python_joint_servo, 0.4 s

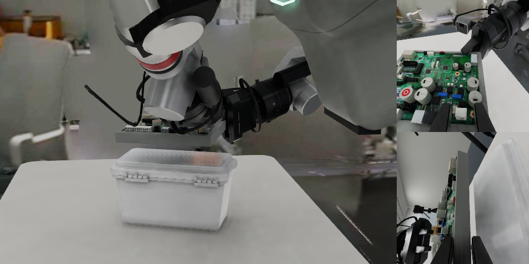R joints 42 -40 -1 -92 7 -56 17, 120 -361 210, 86 44 -26, -12 -32 -94, 23. L joints -90 24 -101 -98 -37 2 -11, 169 -220 247, -24 -91 -34, -97 25 1, 27. Camera 289 1011 492, -10 -97 -21, -99 10 0
right.servo_j([0.740, -0.692, -0.014, -1.597, 0.130, -0.979, 0.300])
right.gripper.move(0.023)
left.servo_j([-1.563, 0.414, -1.755, -1.708, -0.649, 0.036, -0.195])
left.gripper.move(0.027)

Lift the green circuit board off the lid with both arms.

right.servo_j([0.738, -0.668, 0.018, -1.749, 0.152, -0.826, 0.292])
right.gripper.move(0.000)
left.servo_j([-1.919, 0.499, -1.976, -1.950, -0.479, 0.239, -0.261])
left.gripper.move(0.050)
